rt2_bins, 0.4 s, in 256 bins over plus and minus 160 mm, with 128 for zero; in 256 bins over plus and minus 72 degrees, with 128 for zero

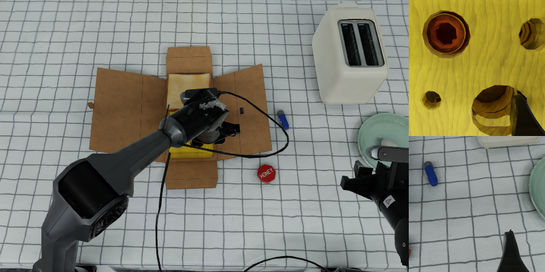R 218 -317 190, 71 -6 -70, -9 -100 0, 36. L 331 3 61, 13 -2 -99, 8 -100 3, 23. Camera -2 7 857, 39 1 -92, 1 -100 0

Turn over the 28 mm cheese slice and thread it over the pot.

0 128 128 128 128 128 128 162 128 128 127 128 128 128 255
